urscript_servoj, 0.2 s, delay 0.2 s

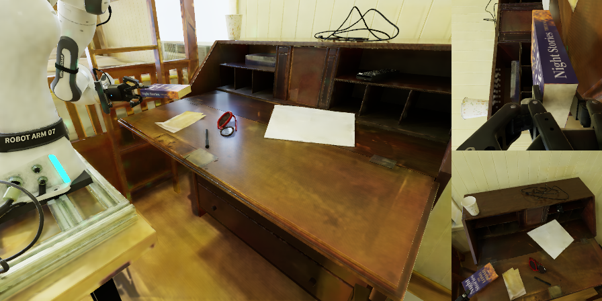R joints 37 58 31 -103 -90 59 72, 438 307 64, 68 -74 3, 4 0 -100, 33. Camera -37 -623 299, 63 61 -49, 68 -73 -3
servoj([0.6471, 1.0068, 0.5404, -1.7937, -1.5727, 1.0321, 1.2583])
rq_move(158)

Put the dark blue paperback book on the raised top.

servoj([0.5266, 0.7515, 0.5670, -2.0058, -1.6095, 1.1174, 1.1778])
rq_move(254)
